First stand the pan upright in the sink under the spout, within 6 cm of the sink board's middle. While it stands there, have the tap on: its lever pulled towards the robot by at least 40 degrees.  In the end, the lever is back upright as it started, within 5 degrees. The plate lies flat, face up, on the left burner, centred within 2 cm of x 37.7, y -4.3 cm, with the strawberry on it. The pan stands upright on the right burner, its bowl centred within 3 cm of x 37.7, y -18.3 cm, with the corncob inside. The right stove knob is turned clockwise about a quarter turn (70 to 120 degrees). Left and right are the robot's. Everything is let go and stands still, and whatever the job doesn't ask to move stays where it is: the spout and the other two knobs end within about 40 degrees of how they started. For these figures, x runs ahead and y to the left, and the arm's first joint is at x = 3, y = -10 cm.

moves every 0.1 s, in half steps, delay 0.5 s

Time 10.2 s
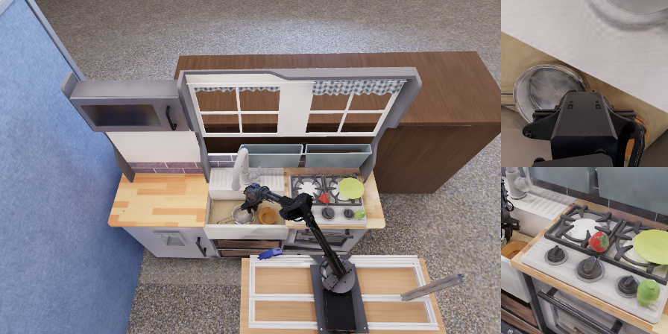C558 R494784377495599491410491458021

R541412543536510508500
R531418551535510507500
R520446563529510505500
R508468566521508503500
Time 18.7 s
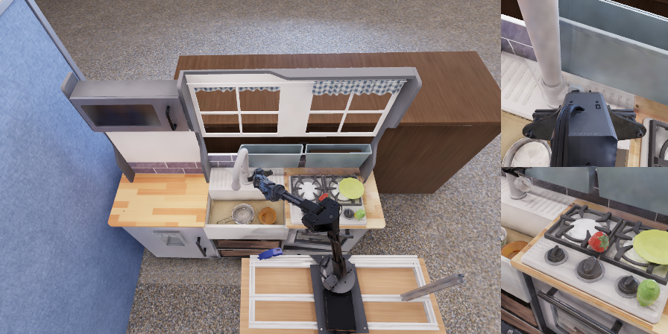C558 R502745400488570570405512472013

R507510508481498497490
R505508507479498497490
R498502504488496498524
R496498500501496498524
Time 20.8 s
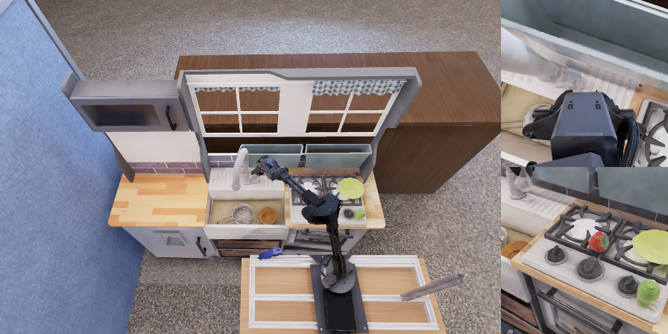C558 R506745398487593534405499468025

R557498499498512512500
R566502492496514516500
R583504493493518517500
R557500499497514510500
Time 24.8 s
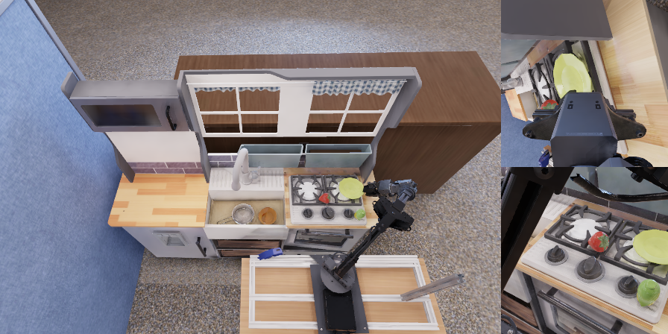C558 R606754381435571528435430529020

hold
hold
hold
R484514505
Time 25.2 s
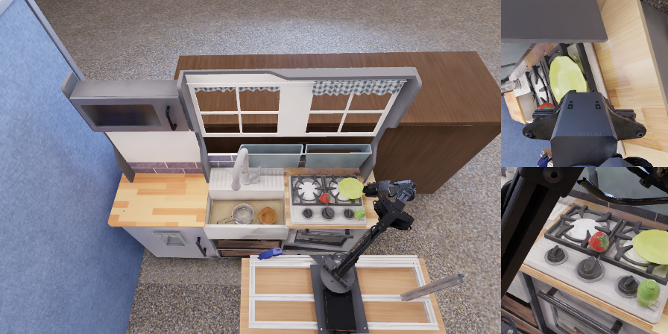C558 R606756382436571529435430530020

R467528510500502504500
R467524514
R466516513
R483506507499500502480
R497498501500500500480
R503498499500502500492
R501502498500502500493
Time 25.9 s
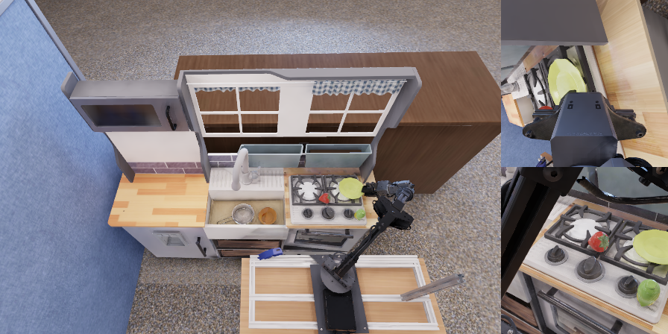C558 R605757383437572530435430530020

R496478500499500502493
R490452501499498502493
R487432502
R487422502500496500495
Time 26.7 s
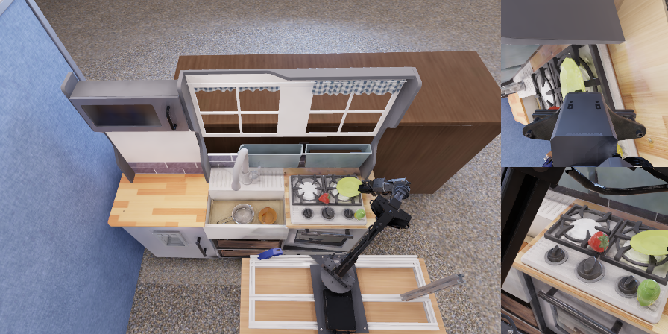C558 R601753384435570530437428530004

R422494505504488509499
R418498508505488507499
R418498508505486507499
R418498508505486507499
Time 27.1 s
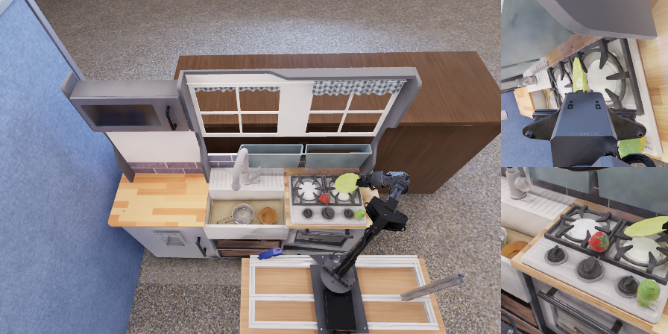C558 R594744385433569528436428526002

R422502505505486507499
R427508504502488508499
R435512503502490508499
R458508502502494505499
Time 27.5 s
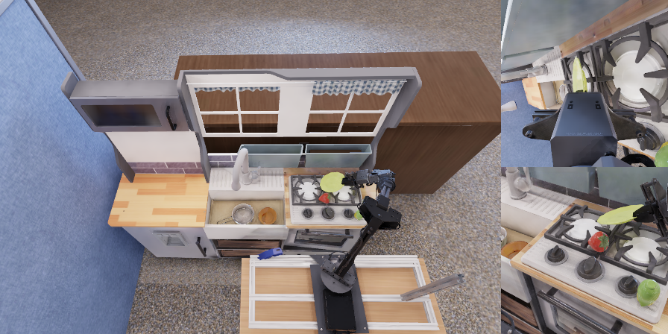C558 R580743386427564523439423520002

R468518501497496505499
R474526502
R475526500498498504499
R482528499
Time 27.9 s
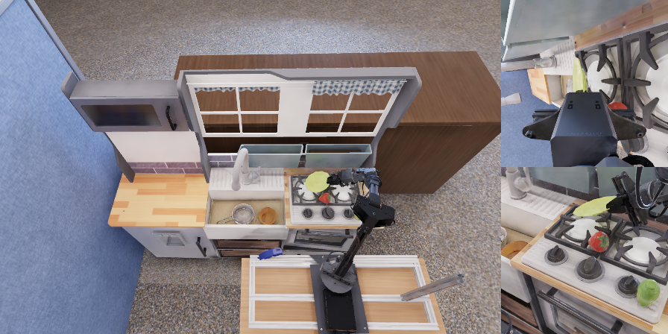C558 R567743387422560518441420513002

R491524500
R494522499
R496520500
R496516500
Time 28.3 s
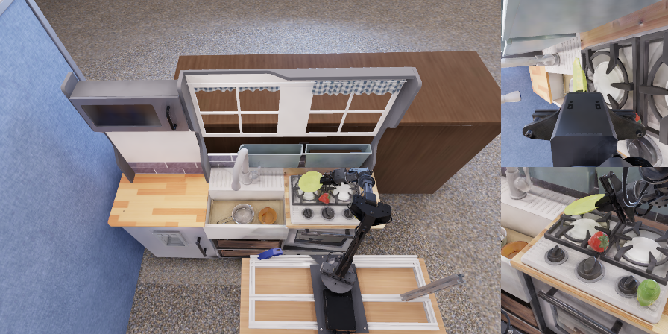C558 R561745388421559517442419510002

R500506500500500500499
R504496502501500498499
R504496502
hold
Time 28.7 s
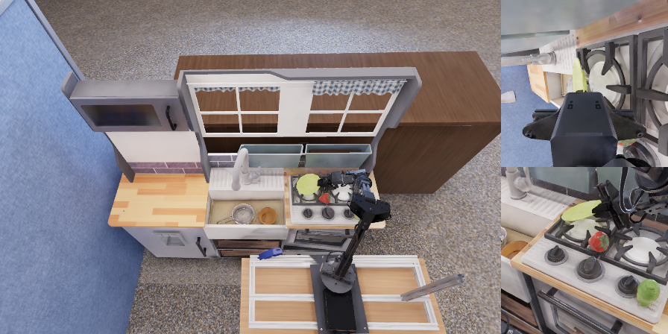C558 R560749388420558516442419509002

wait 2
R498512499
R496526498498502504499
R498524499498502504527
R498518499496502503527
R501512498499502502519
R503514499
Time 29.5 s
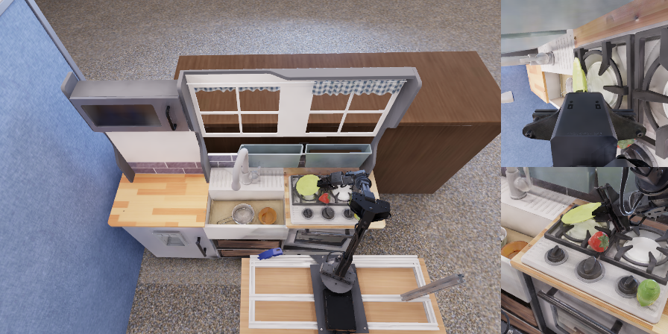C558 R560751388420558516442419509002

R520508497
R535498494
R531470497501500498500
R530444498
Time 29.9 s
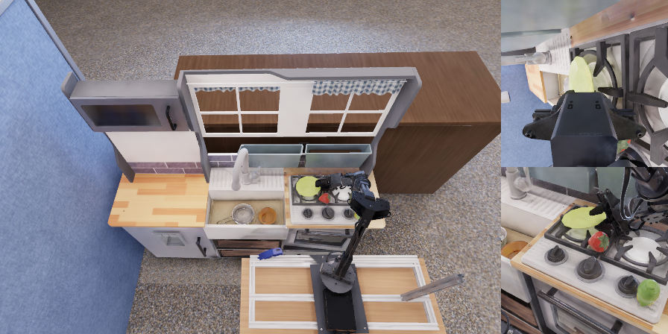C558 R560753388420558515443419509026

R515448497503494486500
R506460494506486472500
R500478491507482465528
R500486496508480464528
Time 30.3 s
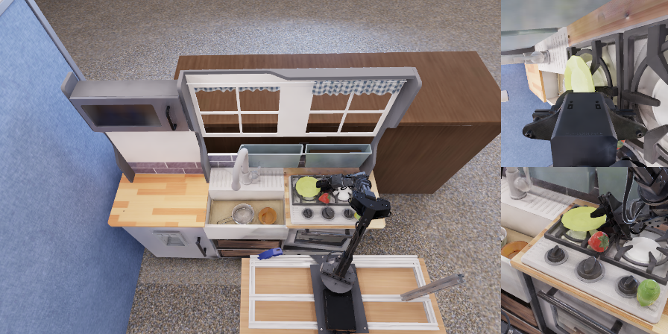C558 R562754387419557514443418510028

R497492494507480465516
R496492491507480465500
R496494486506480464500
R495496484505480466500
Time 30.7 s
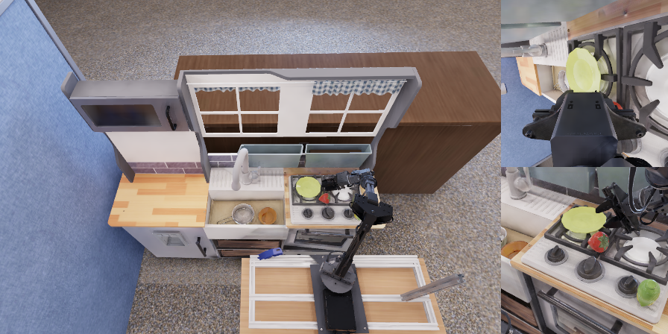C558 R566748384426566510434425507033

R495500484502480467500
R496502482502480467500
R494502481504478468500
R495500484505478466500
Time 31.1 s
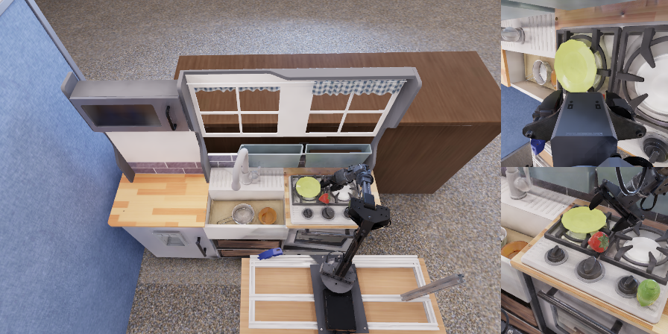C558 R567747382443582504418443494055

R496500486505478466500
R495500488506478467500
R495502488506480467500
R496504486506480469500
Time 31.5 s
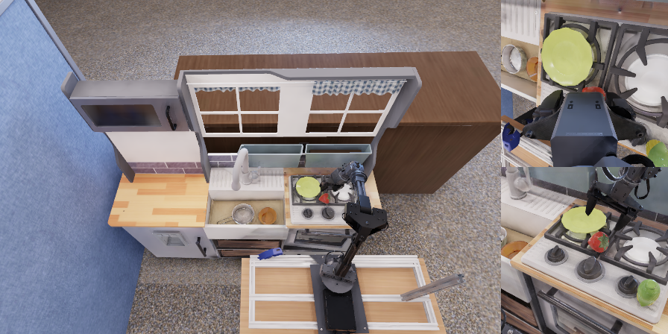C558 R568746380464593499409465481055

R494512490502486480500
R494516494500494491500
R496518495498496495500
R498520495
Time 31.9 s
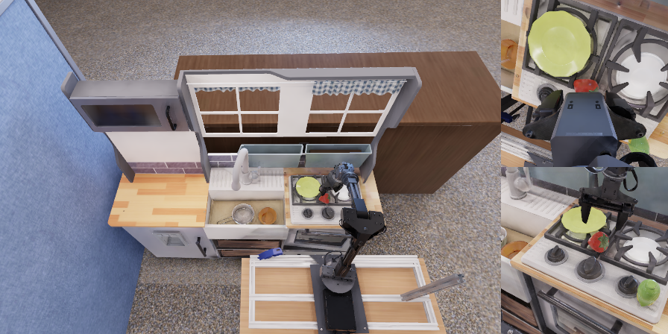C558 R569747378488599499406488467055

R497518496
R500506500501498498500
R500496504504498497500
R500496504
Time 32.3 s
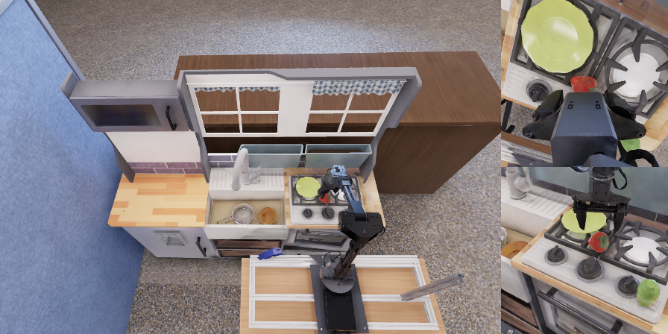C558 R568748376500600500408500460055

hold
hold
hold
R496522498498498499500
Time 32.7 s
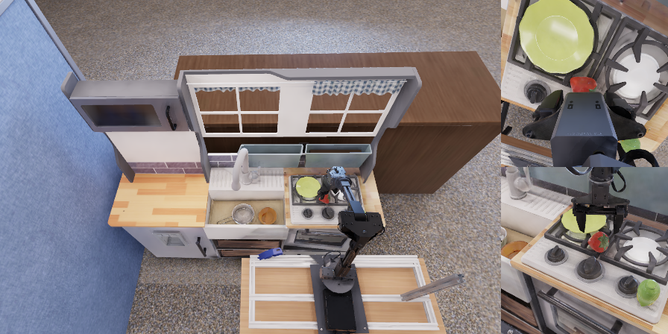C558 R568749376501600501409501460055

R493544492496498500500
R495548488493500501500
R496544491493500501500
R498538495
R499536493
R500520496497500501460
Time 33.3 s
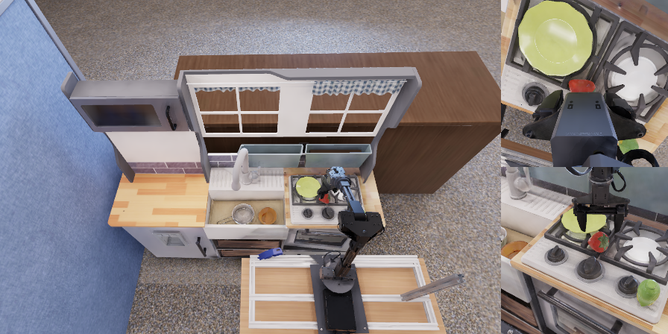C558 R568751377501600503409502459055

R503504499499502502460
R503500499501502503460
R502500496499502502461
R497480501500502500461
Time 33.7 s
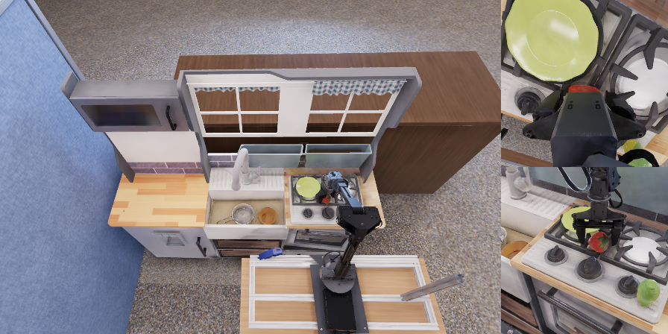C558 R568758376501600501409501458055

R496460503501500498461
R484452512
R471450525
R454470539
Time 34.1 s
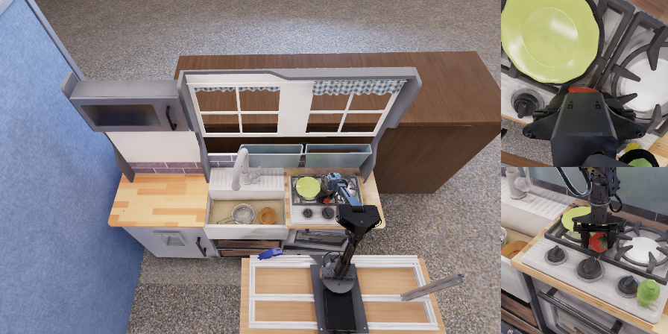C558 R568759376501600500409501458039

R447492539
R451504532496498500490
R460510524494498499490
R466510520
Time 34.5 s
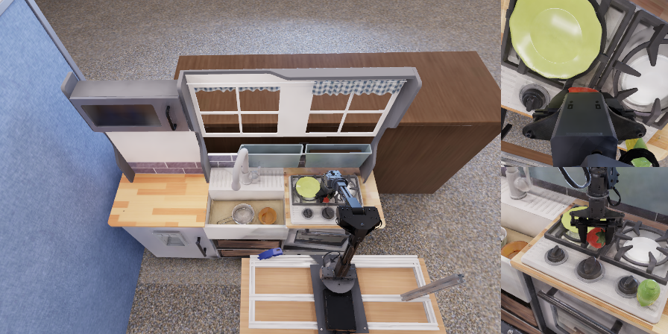C558 R566755376501600498409500459039

R472508519
R479506514
R486510508
R493514505
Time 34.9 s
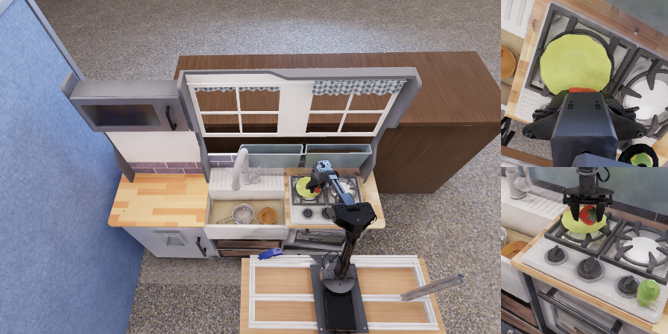C558 R557751384501600500409501459039

R494514506500500500490
R496514507
R496510507504500500490
R500502504
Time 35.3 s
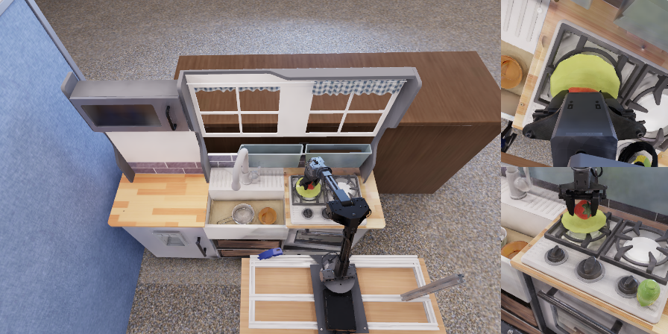C558 R553752388501600500409501459039

R503494499
R503496499
hold
hold
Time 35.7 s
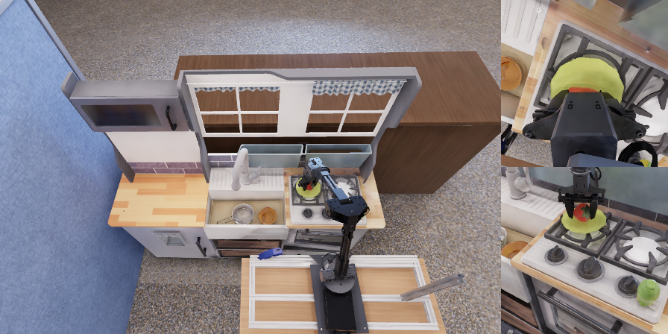C558 R552755389501600500409501459039

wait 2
R500506500498500499514
R499514502500500500514
R498512499500500500512
R497508501
R498478499
R499452497
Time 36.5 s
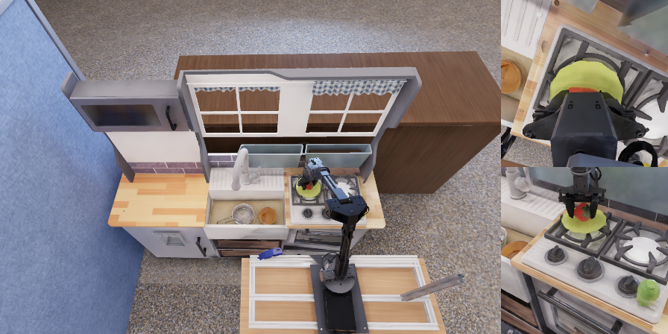C558 R552755389501600501409501459039

R491434495
R481424501502500501500
R455456494499498502470
R432494486495496504470
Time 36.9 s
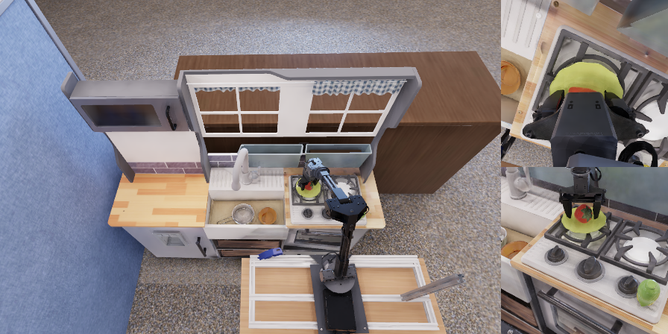C558 R552755389501600501409501459051

R432510483494496503482
R431518485495496504500
R427526488496496507500
R423534488496496507500
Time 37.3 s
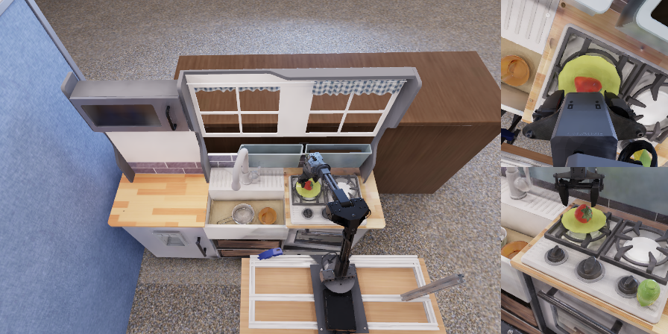C558 R550746388501600499409501460046

R447524494
R447524489
R436526488499500506500
R424532484496496507500
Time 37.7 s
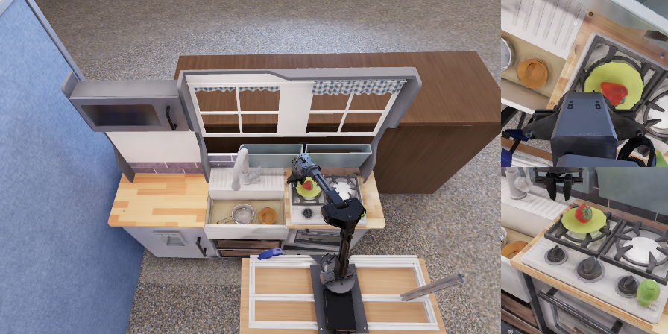C558 R539746386500600498409499458022

R421532482495496504500
R423534483495496504500
R423536483495496504500
R424536481495496504500
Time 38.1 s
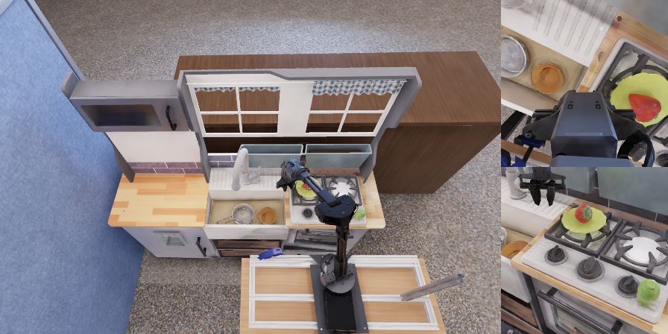C558 R528751384499600497410497457022

R424538481497496505500
R427538483495498504500
R432544483495498504500
R439548483495498504500
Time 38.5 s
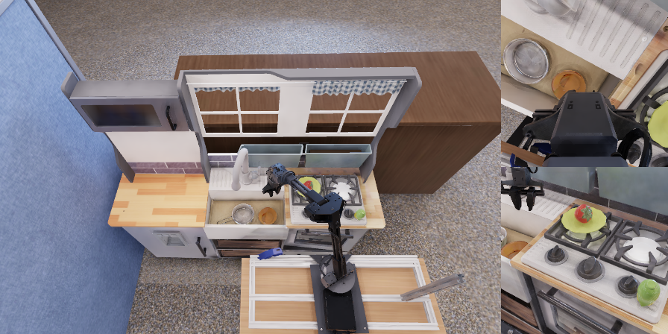C558 R515757382497600494411495455022

R460534485
R473536490
R481540497
R484542496
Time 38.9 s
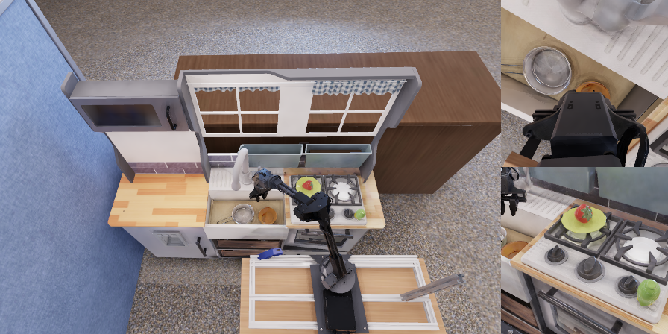C558 R502764379495600492412492453022

R487528495
R488522496
R492522498
R492522498
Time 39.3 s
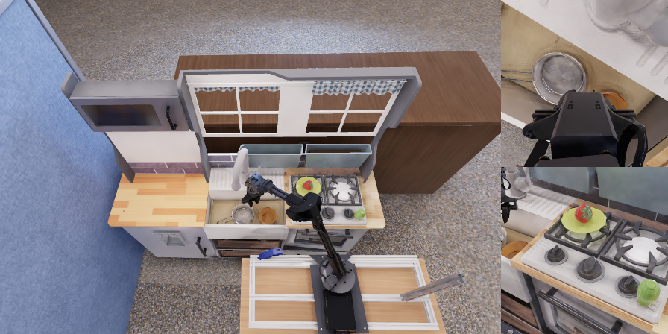C558 R496771378495599491413491452022

R493518496498500504500
R492516498
R492512498
R497504501502500501500
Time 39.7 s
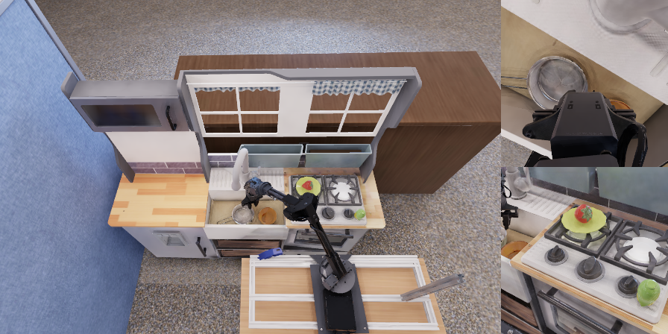C558 R495777378495599491413491452022

R500494504502498501500
R500494504
hold
hold
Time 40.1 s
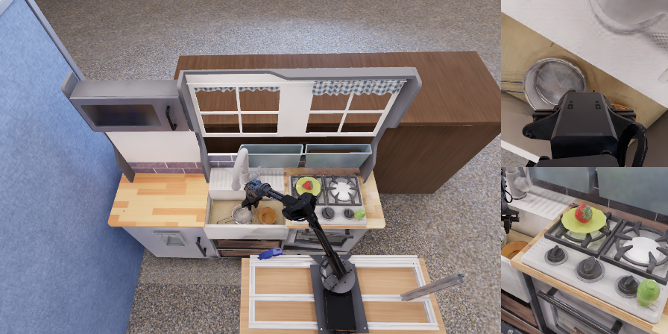C558 R495780377495599491413491452022

hold
R495514497
R493530492498502504500
R494534494
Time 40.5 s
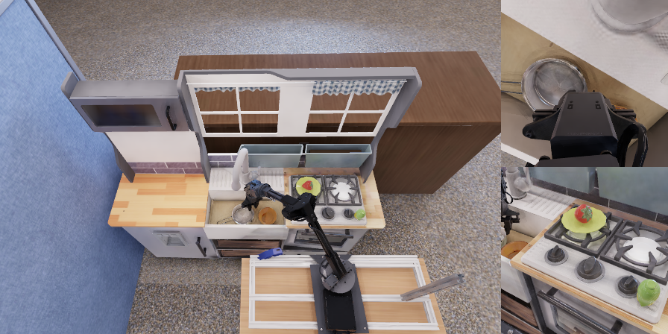C558 R495781377495599491413491452022

R497536494
R496532495
R496530495
R501516498498500499478
R506504501498500499478
R504500502500500500490
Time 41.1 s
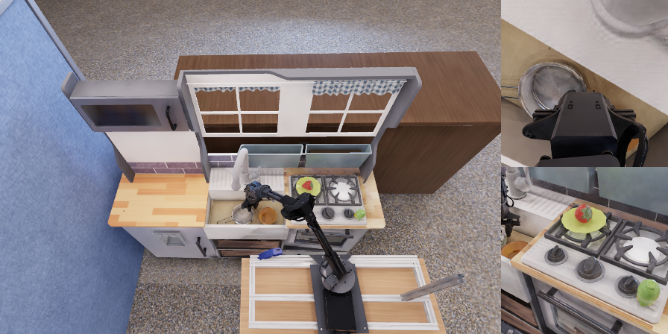C558 R494784378493599492413490452022

R502500501500500500494
R496474495499500502494
R493452492497500501494
R500426491
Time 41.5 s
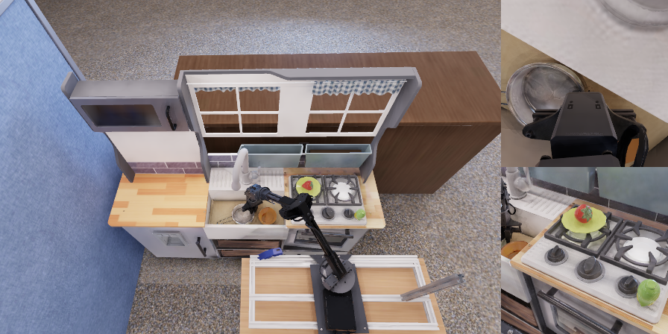C558 R495789377495599490413491452008

R504398497500502500494
R528390504501508498494
R552390510501514498494
R573400508504516497494
R582406508505520498494
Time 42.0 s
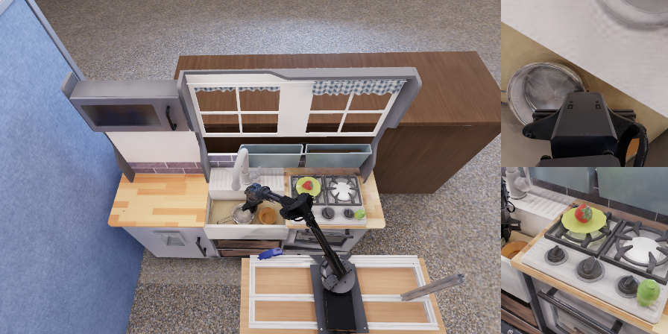C558 R495785377495599489413490452007

R595418506503520499494
R597426502503518499494
R593444505503518499494
R585460507502514501494
